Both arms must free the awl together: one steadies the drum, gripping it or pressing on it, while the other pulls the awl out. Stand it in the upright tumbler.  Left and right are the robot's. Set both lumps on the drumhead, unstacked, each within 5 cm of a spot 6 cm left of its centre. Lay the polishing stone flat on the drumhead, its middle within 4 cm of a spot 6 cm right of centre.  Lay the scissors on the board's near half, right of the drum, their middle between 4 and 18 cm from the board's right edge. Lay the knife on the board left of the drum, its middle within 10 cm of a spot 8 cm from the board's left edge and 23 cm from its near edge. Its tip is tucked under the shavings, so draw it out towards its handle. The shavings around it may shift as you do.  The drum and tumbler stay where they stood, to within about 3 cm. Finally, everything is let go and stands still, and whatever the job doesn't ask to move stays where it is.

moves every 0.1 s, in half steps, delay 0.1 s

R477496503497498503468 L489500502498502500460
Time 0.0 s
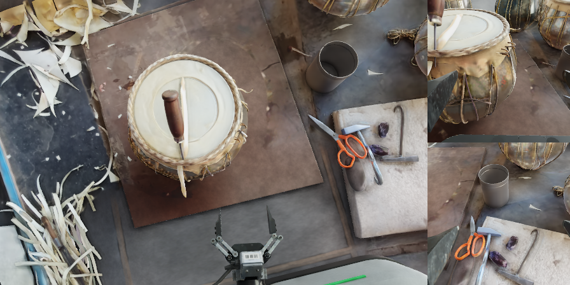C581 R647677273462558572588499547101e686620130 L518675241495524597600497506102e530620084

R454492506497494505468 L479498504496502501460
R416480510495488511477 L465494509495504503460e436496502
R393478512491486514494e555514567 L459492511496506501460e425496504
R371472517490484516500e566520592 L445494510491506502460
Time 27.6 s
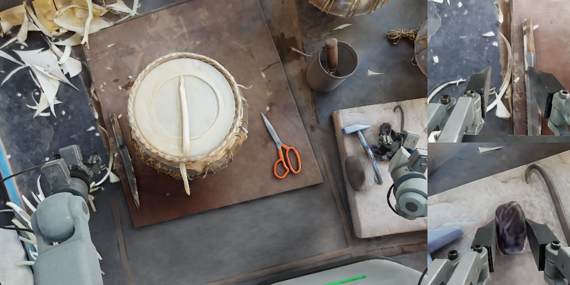C581 R642751297515566573598498481030e694643215 L412724274482581556595500531039e456629154

R470412498502496502490
R434404494505476505490
R408404490507458506490e537456490
R392408479507450506490e533458489
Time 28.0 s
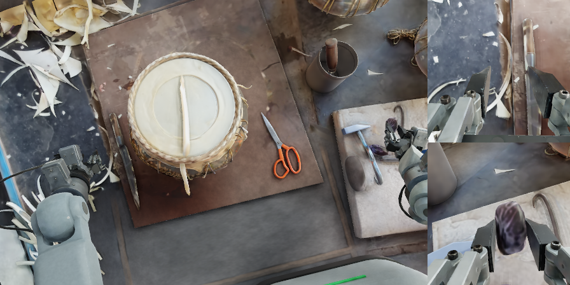C581 R635734296507564576600498492030e700635215 L412724274482581556595500531039e456629154

R388408478507450506490
R386408479507448506490
R384406479509448506490
R388404478509448506490
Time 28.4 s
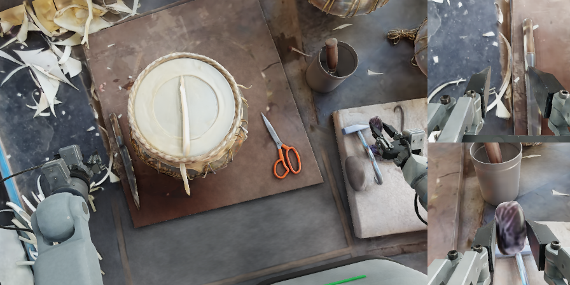C581 R613716293476560576596501530030e706626215 L412724274482581556595500531039e456629154

R386406477507448506490e514470503
R390404480509450504490e509478504
R389402482509450506490
R391404484509450506490
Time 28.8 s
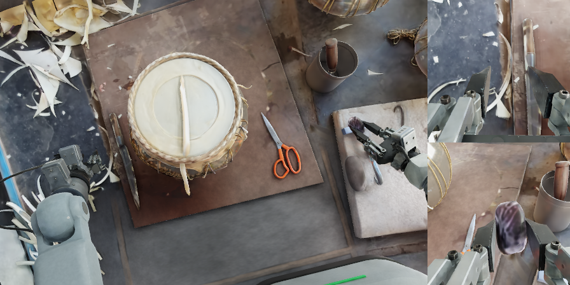C581 R589698288447556564577501563030e709620218 L412724274482581556595500531039e456629154

R390402488511450506490
R383410491511450505490
R378414496511450505490e460538544
R375426501509450506490e443550555
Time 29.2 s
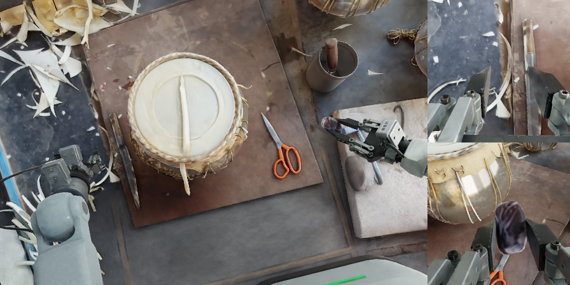C581 R566681284425551542548498588030e705620225 L412724274482581556595500531039e456629154

R377434512509452506490
R375446520507474504490
R372456523504494501490
R363468511
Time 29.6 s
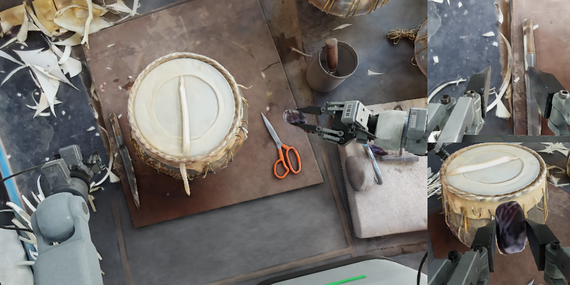C581 R540669286415547524524495597030e689630239 L412724274482581556595500531039e456629154

R363474519
R363488526
R363494530
R366502534e371492558
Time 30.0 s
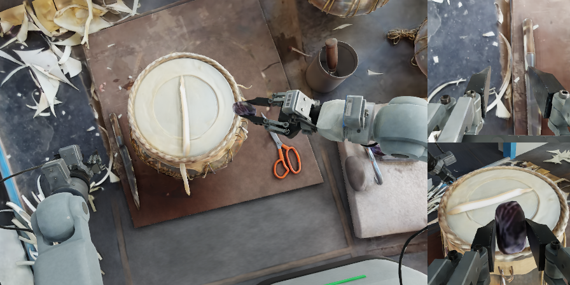C581 R511664290414546523523495597030e663639251 L412724274482581556595500531039e456629154

R367504537e374476554
R371514537
R372522534
R401548530
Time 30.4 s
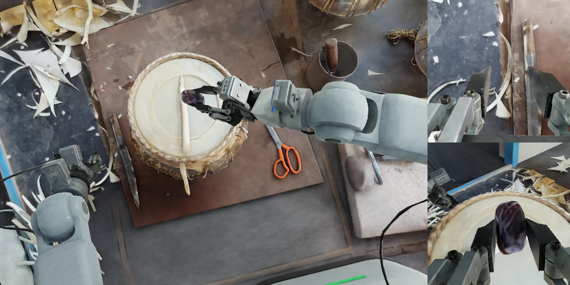C581 R483665296414546523523495597030e638637260 L412724274482581556595500531039e456629154

R427566525e423480508
R461574520e454484506
R479560514
R490544506
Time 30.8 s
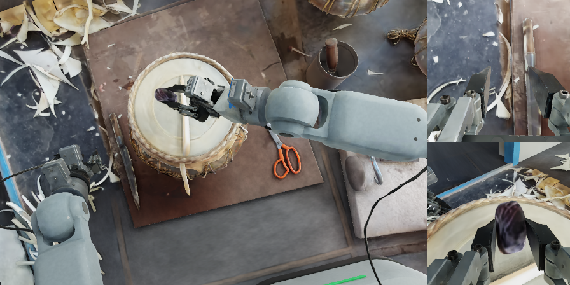C581 R470676300414546523523495597030e623635261 L412724274482581556595500531039e456629154

R494534499
R497522495
R497516495e497490505
R495508495e496488507
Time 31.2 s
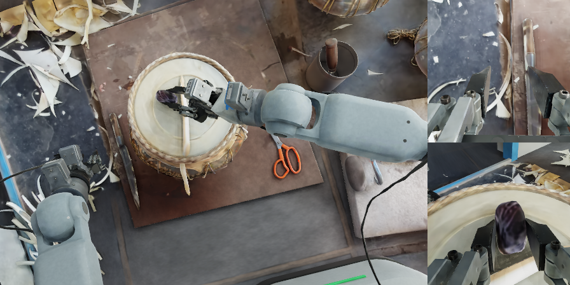C581 R469682301415546523524495597030e621636260 L412724274482581556595500531039e456629154

R498504498
R498504498
R498504498
R498504498
R501504496
R501504496
R501504496
R501504496
R501504496
R500504498500500500516
R500504498500500500516
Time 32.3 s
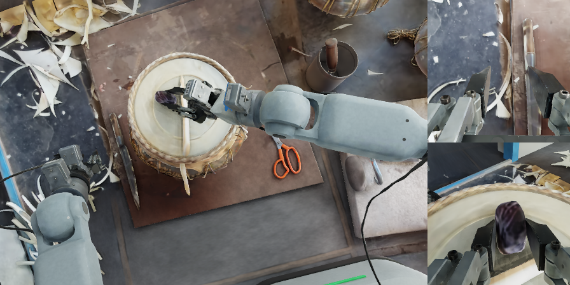C581 R469682301414546523524494597030e621635261 L412724274482581556595500531039e456629154

R500502498500500500514
R499494504500500500505
R497492503
R497492503
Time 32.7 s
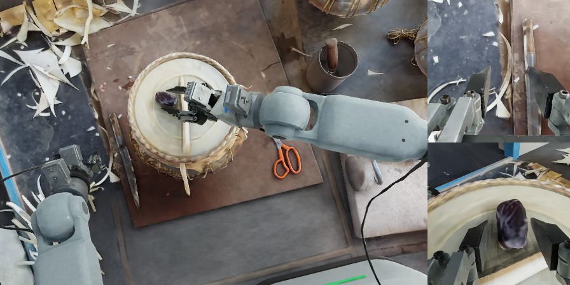C581 R469684300415547523523495597045e621635261 L412724274482581556595500531039e456629154

R498496500
R507474497
R513452495
R532426493
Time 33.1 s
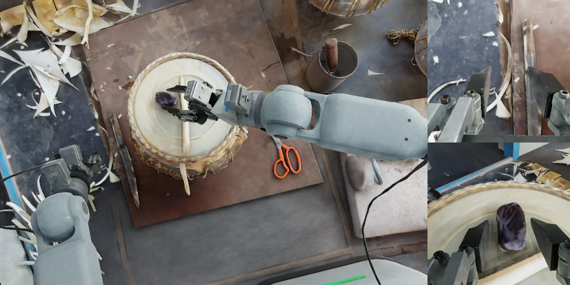C581 R470681300415547523524495597045e623634262 L412724274482581556595500531039e456629154

R548416486
R583434477
R608456466e619482507
R627482460e634482494
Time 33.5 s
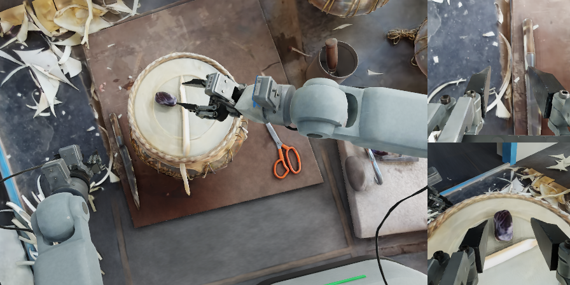C581 R484668298415547524524495597045e637631264 L412724274482581556595500531039e456629154

R629486454
R629492452
R630492457
R630496459
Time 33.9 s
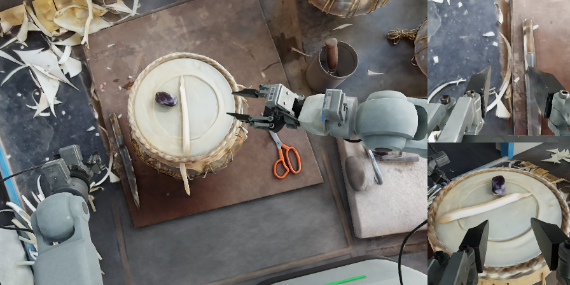C581 R511666292415547524524494597045e665627259 L412724274482581556595500531039e456629154

R631504461
R631516463
R632524467
R632536469498498498505
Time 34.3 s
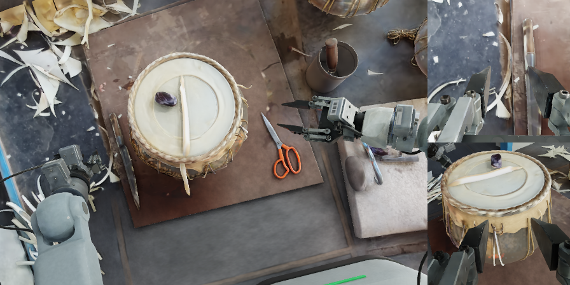C581 R539668286415546524524494597045e690619247 L412724274482581556595500531039e456629154

R631544473497500493505
R628554477496500491500e571454419
R625558480496498491500e558456422
R625566490496500491500
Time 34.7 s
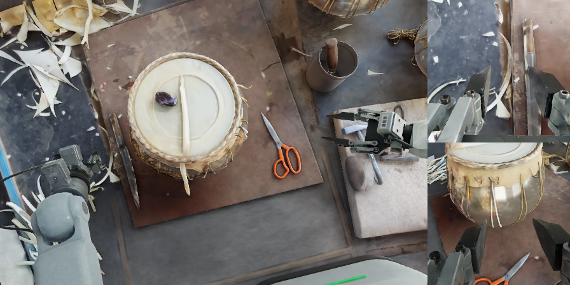C581 R565677281416550522522495597049e707608231 L412724274482581556595500531039e456629154

R626572497496502491500
R624580496496500491500
R624586496496500489500
R625588499496502489500
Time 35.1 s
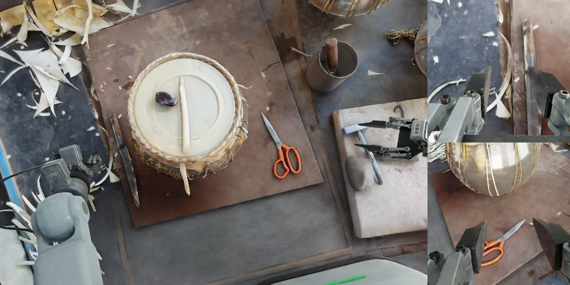C581 R590690280418554520521496598049e714600221 L412724274482581556595500531039e456629154

R626586497496500489500
R628588497496500489500
R629586499496502489500
R626592497496502489500
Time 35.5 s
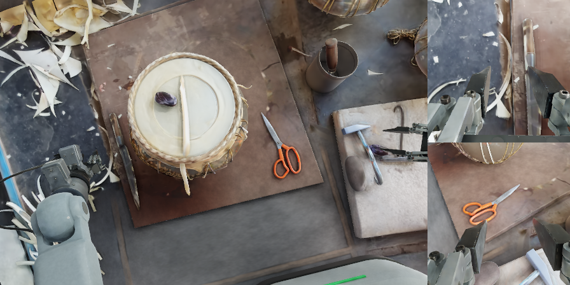C581 R613706279421559519521497598049e715597218 L412724274482581556595500531039e456629154

R622596496496500489500e498528491
R595602494494500490500e492548498
R575600502496502491500
R545580502499500494500
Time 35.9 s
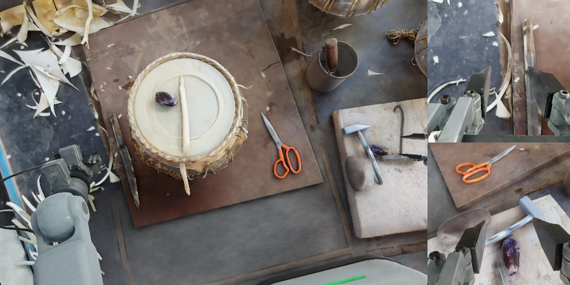C581 R634725279425564517520498598049e715602217 L412724274482581556595500531039e456629154

R525564499
R511534496
R507514495
R505504497
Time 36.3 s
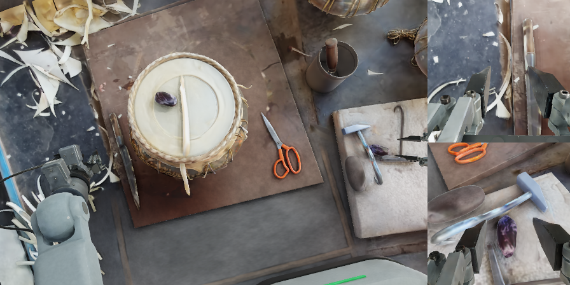C581 R638735279426565517520498598049e712609219 L412724274482581556595500531039e456629154

R503502497
R503502497
R503502497
R503502497
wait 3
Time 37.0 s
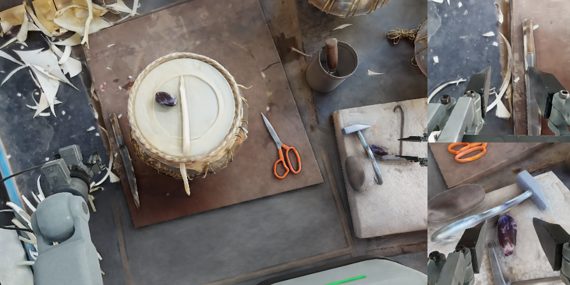C581 R638735279426565517520498598049e712610219 L412724274482581556595500531039e456629154

hold
R494520501497502495500
R487540501497502493500
R474556505497502493500
R476566507496504491500
R480556508497504493500
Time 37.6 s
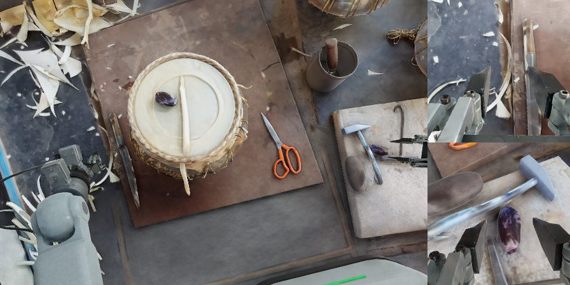C581 R636744278430570516522499598049e710615220 L412724274482581556595500531039e456629154

R484542507
R490530506
R491524504
R493518505
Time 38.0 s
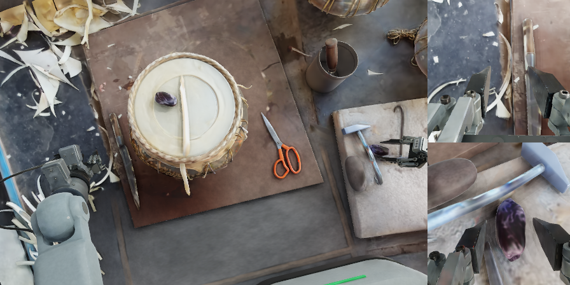C581 R633752279432572516523500597049e706621222 L412724274482581556595500531039e456629154

R493514503
R495506503500500500460
R496502501500500500460
R496500501500500500462e500506492
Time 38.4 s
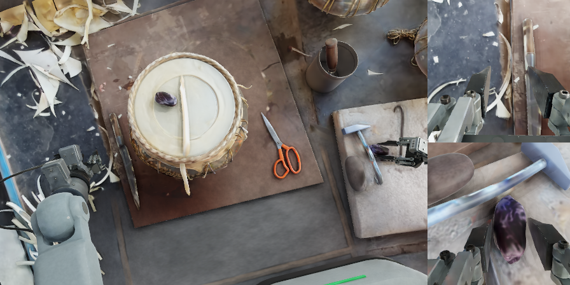C581 R633754279432572516523500597035e705623223 L412724274482581556595500531039e456629154

R496500501500500500469e500506492
R494500501500502500469
R494500501500500500469
R496500499
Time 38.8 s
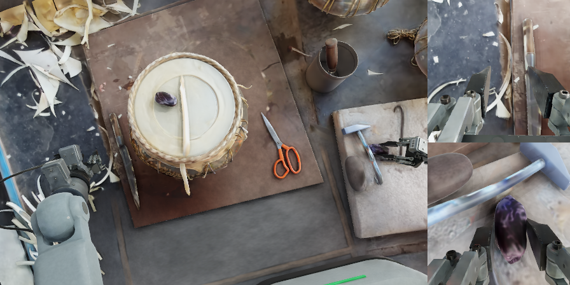C581 R633754280433572517523499597032e705624222 L412724274482581556595500531039e456629154

hold
hold
hold
R516486503
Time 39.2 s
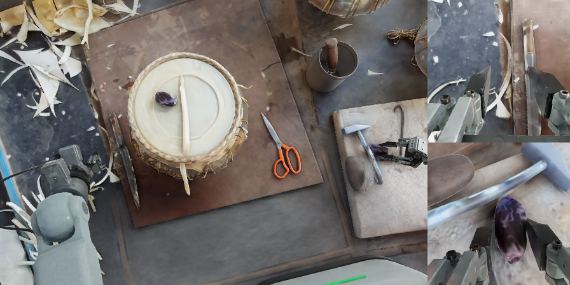C581 R632754280432572516523500597032e705623222 L412724274482581556595500531039e456629154

R529472506
R528442512
R512418511
R472402508503500505490
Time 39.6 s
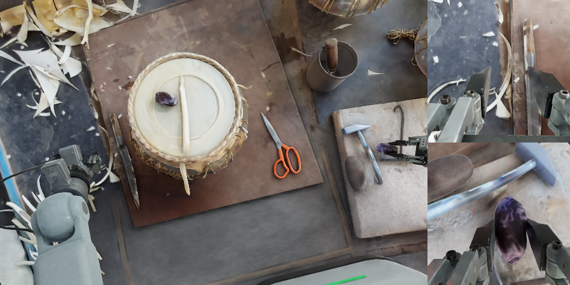C581 R638747280433573516523500597032e709618220 L412724274482581556595500531039e456629154

R440400503503500507490
R400398499504498509490
R385398502504496509490
R375396500504496511490e506490491
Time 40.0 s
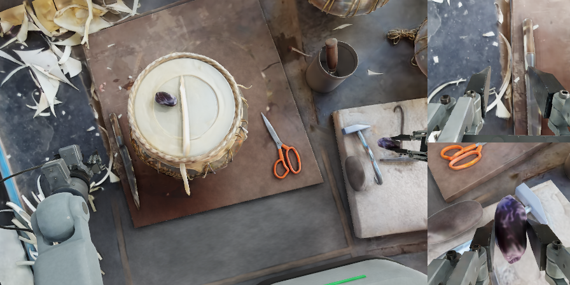C581 R626729281432571517524499597032e713608219 L412724274482581556595500531039e456629154

R381396503506498510490e504496493
R384398497504498509490
R382396497504496509490
R381394501506496510490
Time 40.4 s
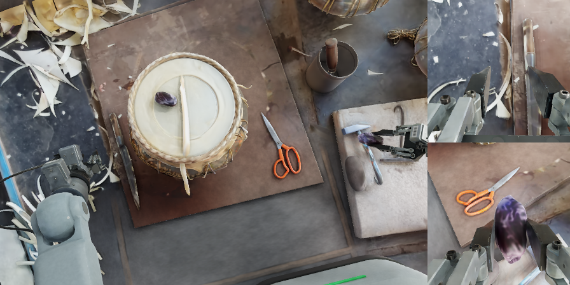C581 R603710281428567518523498597032e713607219 L412724274482581556595500531039e456629154

R380394498504498509490
R380398496504498509490
R378396498506496511490e473552523
R376402498504496509490e461566530
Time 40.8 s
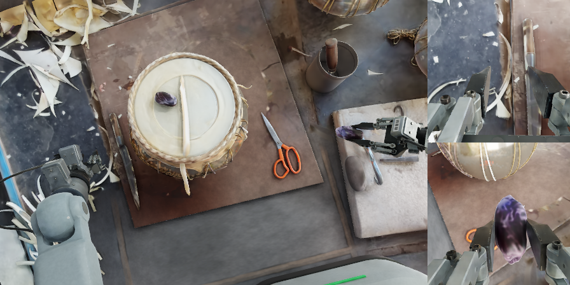C581 R580691282425563519522497597032e709612223 L412724274482581556595500531039e456629154

R375410500504498509490
R369416500506498511490
R369426502506498510490
R365436501503496507490
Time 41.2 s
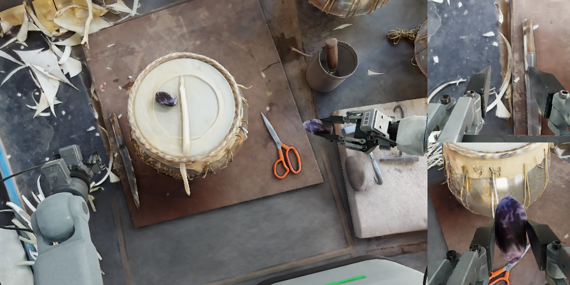C581 R555676282422559520522495597032e697626233 L412724274482581556595500531039e456629154

R363446501
R363462507e391482614
R363472509e386464610
R363486509
